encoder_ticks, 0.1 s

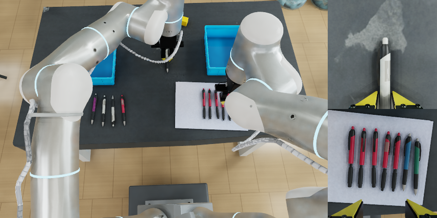R joints 86 -38 -61 137 -9 40 33, 438 -206 142, 0 0 -100, 1 -100 0, 44. L joints -17 -76 14 53 31 19 -28, 712 10 16, 0 0 -100, 1 -100 0, 10. Camera 72 58 967, 38 -3 -92, -3 -100 1
3031,1619,1354,3603,1942,2501,2421,44,1851,1185,2210,2646,2398,2264,1725,10

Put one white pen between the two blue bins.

3031,1619,1354,3603,1942,2501,2421,45,1851,1185,2210,2647,2398,2264,1725,25
